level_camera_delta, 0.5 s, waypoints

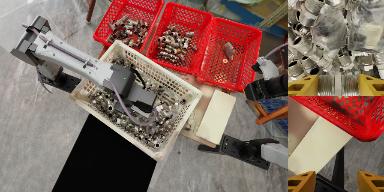R 409 586 181, -11 99 10, 97 9 23, 44. L -50 662 149, 2 100 -1, -41 0 -91, 41. Camera 769, 1 96 27, 100 -1 0

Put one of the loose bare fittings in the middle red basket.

R500500500500500500501 L501477501498500496459
